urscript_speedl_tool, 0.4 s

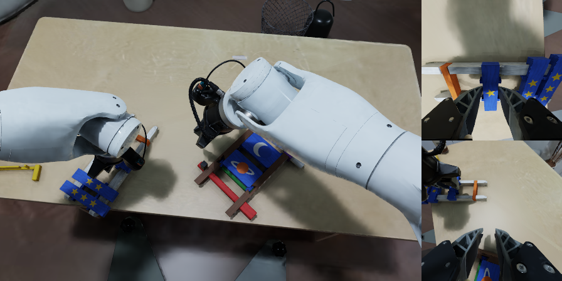R -18 622 316, -44 87 24, 51 2 86, 21. L -240 708 274, -24 96 13, -50 -1 -86, 26. Camera 745, 0 91 41, 100 0 0

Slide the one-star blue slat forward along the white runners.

speedl(in_tool([0.000, 0.000, 0.000, 0.00, 0.00, 0.00]), a=5) # right
rq_move(184) # right
speedl(in_tool([0.005, 0.001, 0.017, 0.00, 0.00, 0.00]), a=5) # left
rq_move(255) # left
